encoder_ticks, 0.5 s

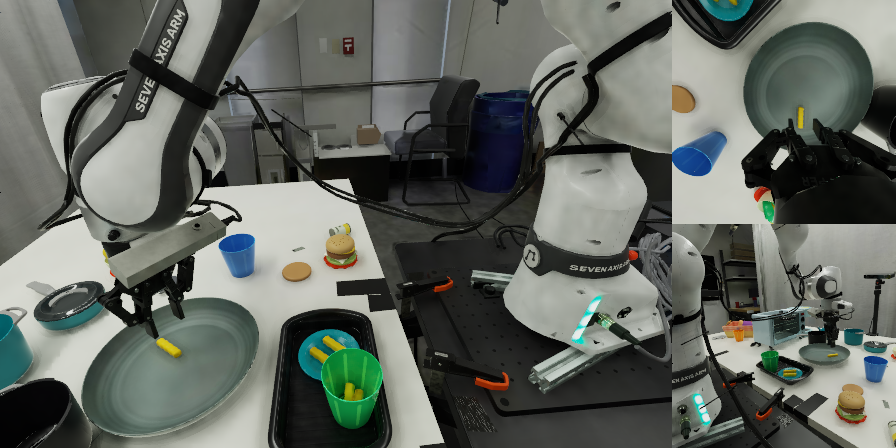R joints 3 32 -5 -113 4 147 34, 619 -21 78, 3 -1 -100, 61 79 1, 39. Camera 365 380 449, -5 -88 -48, -100 8 -4
2082,2409,1992,761,2091,3716,2434,39

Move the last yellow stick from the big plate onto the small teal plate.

2070,2470,2002,818,2095,3701,2413,38
